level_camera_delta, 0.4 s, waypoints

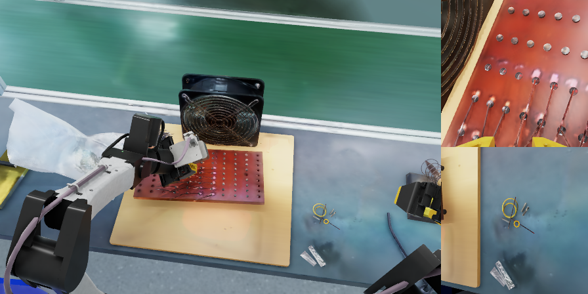R 391 742 346, -39 76 52, 85 52 -11, 94. L -72 859 520, 60 69 41, 30 28 -91, 17. Camera 968, 0 84 55, 100 0 0

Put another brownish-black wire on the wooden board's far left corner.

R500500500500500500500 L639499428481447498501
